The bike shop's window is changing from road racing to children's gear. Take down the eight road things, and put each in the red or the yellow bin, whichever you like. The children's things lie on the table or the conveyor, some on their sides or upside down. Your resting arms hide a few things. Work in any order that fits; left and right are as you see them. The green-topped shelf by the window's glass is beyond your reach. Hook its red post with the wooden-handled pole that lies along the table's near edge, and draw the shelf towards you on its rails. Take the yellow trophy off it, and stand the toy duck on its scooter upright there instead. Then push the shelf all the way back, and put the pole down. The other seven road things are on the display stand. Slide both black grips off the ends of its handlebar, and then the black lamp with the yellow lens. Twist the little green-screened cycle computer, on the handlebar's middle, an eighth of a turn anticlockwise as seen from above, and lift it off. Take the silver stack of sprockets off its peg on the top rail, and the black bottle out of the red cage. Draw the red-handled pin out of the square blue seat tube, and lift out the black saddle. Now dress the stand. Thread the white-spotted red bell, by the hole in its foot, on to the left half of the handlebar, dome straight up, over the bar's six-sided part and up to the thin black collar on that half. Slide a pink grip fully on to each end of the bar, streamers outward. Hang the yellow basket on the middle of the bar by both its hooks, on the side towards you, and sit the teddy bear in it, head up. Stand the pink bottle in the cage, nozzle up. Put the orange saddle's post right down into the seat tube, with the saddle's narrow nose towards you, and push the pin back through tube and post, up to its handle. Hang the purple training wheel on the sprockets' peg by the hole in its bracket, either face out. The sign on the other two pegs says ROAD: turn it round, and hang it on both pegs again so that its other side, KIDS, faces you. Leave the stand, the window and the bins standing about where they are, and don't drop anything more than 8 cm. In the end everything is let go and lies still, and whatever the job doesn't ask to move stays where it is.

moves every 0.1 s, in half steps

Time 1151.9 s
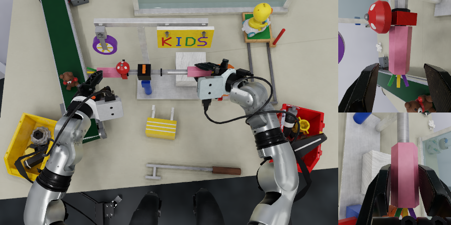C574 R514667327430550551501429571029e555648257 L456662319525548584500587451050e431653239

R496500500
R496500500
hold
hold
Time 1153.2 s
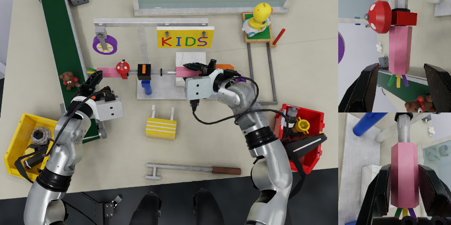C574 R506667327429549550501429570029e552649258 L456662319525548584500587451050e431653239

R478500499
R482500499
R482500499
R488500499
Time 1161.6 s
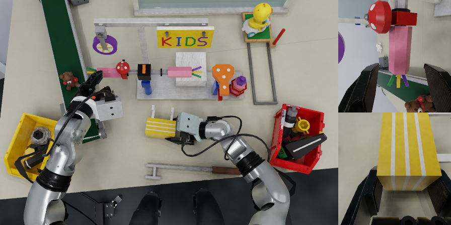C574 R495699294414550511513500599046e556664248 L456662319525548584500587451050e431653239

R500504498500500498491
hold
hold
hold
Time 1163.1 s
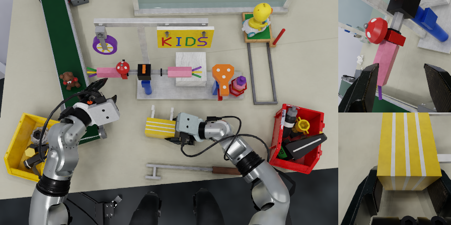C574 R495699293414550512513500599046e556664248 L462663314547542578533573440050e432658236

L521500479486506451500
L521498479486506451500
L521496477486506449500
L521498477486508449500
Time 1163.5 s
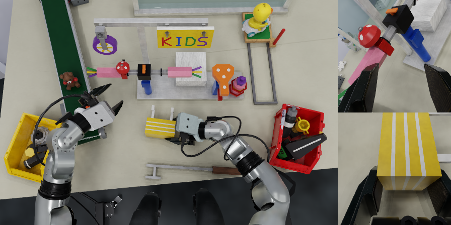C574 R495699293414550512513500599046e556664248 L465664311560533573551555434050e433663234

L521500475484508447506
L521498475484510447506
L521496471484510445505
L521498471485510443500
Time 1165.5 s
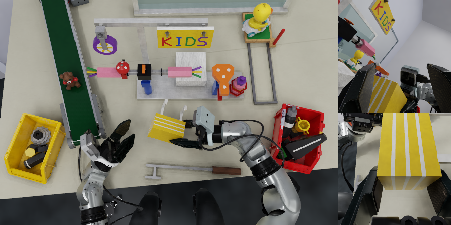C574 R499683288403523508516533593046e562664244 L475664288559447560524440424056e454685216

R492430496484506547490 L515494477494512460500
R488432495484504547490 L517494479496512464500
R480434495482502547490 L517494485499510476500
R478438495482502547490 L517496489499508486500
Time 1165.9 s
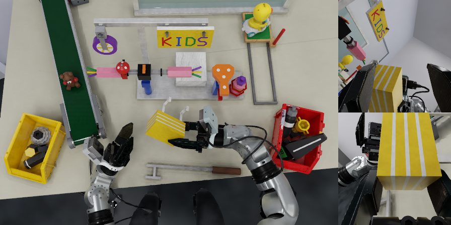C574 R497675286400501509508549587046e561667242 L475664287550439561512435425056e458686214

R472444495478502545490 L516498491500508494500
R470446495476502543490 L516498491500508496500
R468452491476498535490 L516498493500508496500
R468458489479494531490 L516498493500506496500
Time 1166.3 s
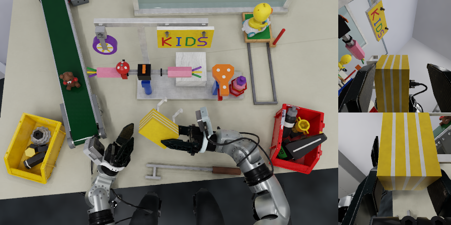C574 R491671284402483511498563578046e558670241 L476664286551438560510435425056e458686214

R478466491489496522490 L512498493
R488472497497498514490 L506496494
R498478502502500508490 L502496498
R498478504504500508490
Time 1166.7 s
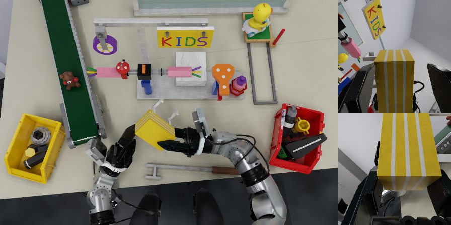C574 R490669283403479511494567574046e557671241 L477663285551437559508435424056e459686214

R498478504504500508490
R498478504504500506490
R498480504504502506490
R500486504
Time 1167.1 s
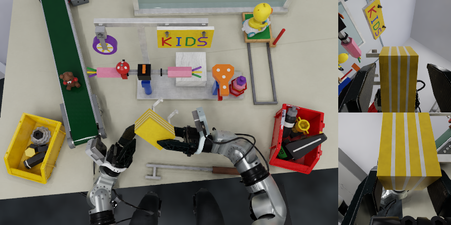C574 R490667283403477511492566575046e557671241 L477663285551437559508435425056e459686214

R500492502
hold
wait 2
L510492508
L517484519
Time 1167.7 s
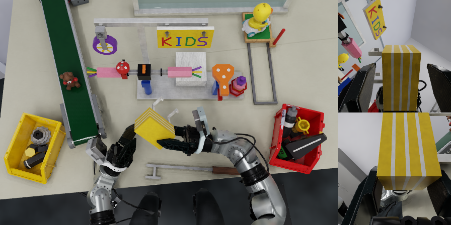C574 R489667284404476511492565575046e557671241 L478663286550438560508435425056e459686214

L523476523500502498500
L523476523
L521478521
L519478519
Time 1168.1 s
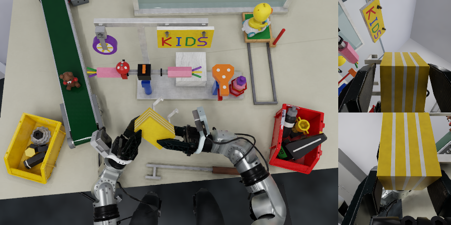C574 R489667284404476511492565575046e557671241 L481659290550437560507435425056e460686218

L513484513500502500480
L508492504500502500480
L504496502500500500488
L502498500502500500491
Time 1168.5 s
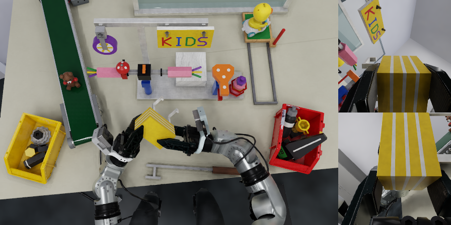C574 R490667284404476511492565575046e557671241 L482658291550437559507435425046e461686219

L502498500502500500491
L502498502500500500491
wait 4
R498502498500498498515
R498502498500498498515
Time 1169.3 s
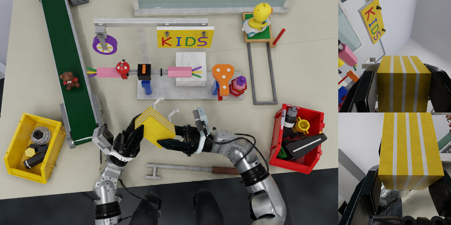C574 R489666283404475511492565575053e557671241 L483657292550437560507434425046e461686219

R500502500500500498511
hold
hold
hold
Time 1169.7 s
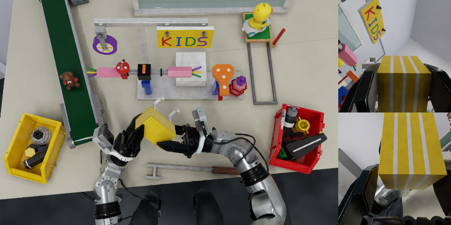C574 R489667283404476510492565575059e557671241 L483657292550437560507434425046e461686219

hold
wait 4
R520504499
R540510496
R562512495500502500500
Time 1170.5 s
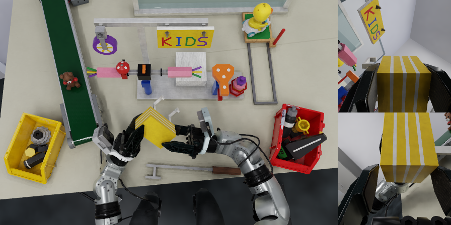C574 R494668283403476511492565576059e560670239 L483657292550437559507435425046e461686219

R574512495502506498500
R588498502508518494500
R596484508515528489500
R606468511521538483500 L506504500503496514490
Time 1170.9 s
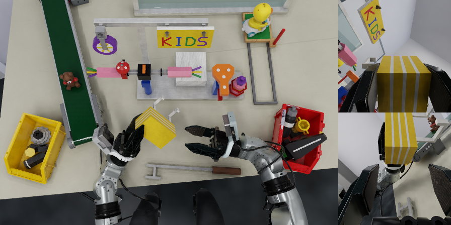C574 R510669283404483522507562579059e568666232 L483657292551438559508435425046e461686219

R613460515525544477500 L510508500505492528490
R617454515527548471500 L514512503508484544490
R615452515528550467500 L516514505510480554490
R611450515530552463500 L518516505513478561490
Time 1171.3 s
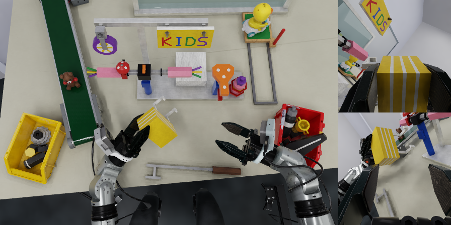C574 R530665285412498547541546579059e576657219 L485660292561450561530443424046e458685218

R608454513528552461500 L520516505515478565490
R606450511526552459500 L518516505519478567490
R608450511524552457500 L516514505521476567490
R602452507522550455500 L514514505521476565490
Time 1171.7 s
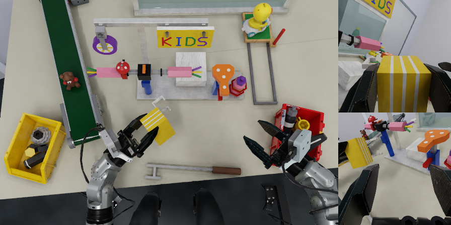C574 R549659286431510572572524565059e579649208 L488663292570470565557468424046e454684218

R596460504518550455500 L514514505521478563490
R580466502514542463500 L512514507521478561490
R568476499509534470500 L510514506521478559490
R544486500507522484500 L508510506523480557490
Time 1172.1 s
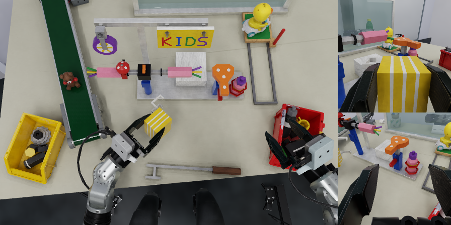C574 R560654286451516586587503549059e578647202 L491666293570488570571501429046e451683217

R528496499502512492500 L506510506523480557490
R516502499500506498500 L504510508522480553490
R514502499 L504506508524480551490
R514502499 L502504510524480549490
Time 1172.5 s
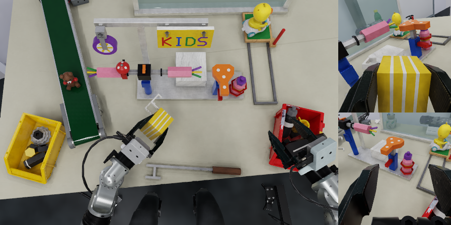C574 R561653286453516587588500547059e578647201 L493668293565501576572532438046e448682218

R514504499 L500504510524478547490
R512504499 L500502510524478545490
R508504498 L496502510526478543490
R504502498 L493500512526480543490
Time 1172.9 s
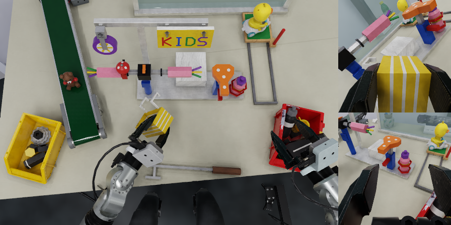C574 R563653286455516588589500546059e578647201 L494670294556508582565557450046e446680220

L493500514526480541490
L493496516526480539490
L493496516526480539490
L491494518526480539490
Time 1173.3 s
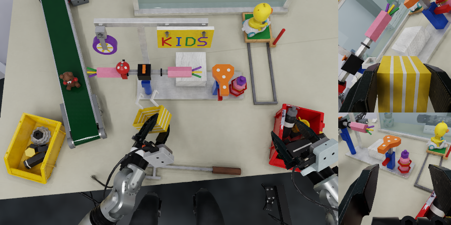C574 R563654286455516588589501545059e578647201 L494672296547510588553576463046e446680223

L489494520528482539490
L487494523528482539490
L485496525526482539490
L487492525526484537490
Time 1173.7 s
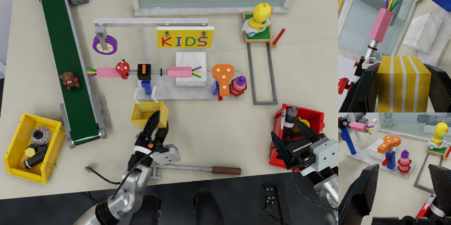C574 R563654286455516588589501545059e578647201 L494672299539508592536590477046e446679227

L485492525524484535490
L485488525525486533490
L487488525523486533490
L487488525523488533490
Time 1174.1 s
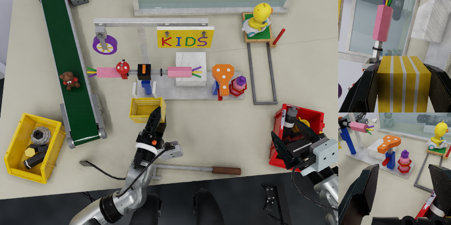C574 R563654286455516588589501545059e578647201 L493672302533505594518598488046e446678231

L487490525521488531490
L487488523521490529490
L487486523521490529490
L489484518517492519490e508500506
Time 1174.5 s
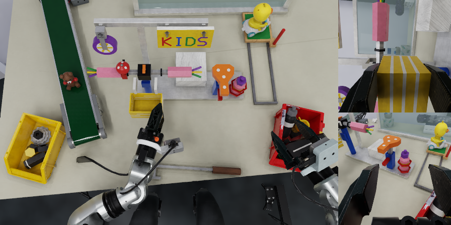C574 R563654286455516588589501545059e578647201 L493673305529503596502600496046e447676234

L489484512512494509490e508504500
L490482510510494502490
L490480510510496502490
L490482508508494500490
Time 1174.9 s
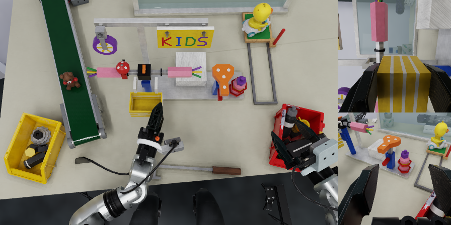C574 R563654286455516588589501545059e578647201 L493673305529502596499600498046e447677233

L492482508508496500490
L492484506506496500490
L496490504
L498492502
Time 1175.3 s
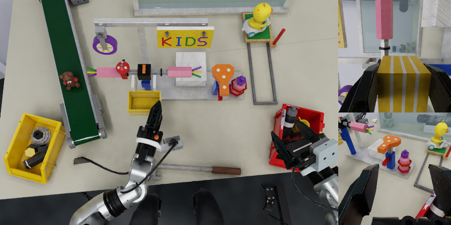C574 R563654286455516588589501545059e578647201 L492671306527500596499600500046e448677234

L500496502
hold
hold
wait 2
L500500506
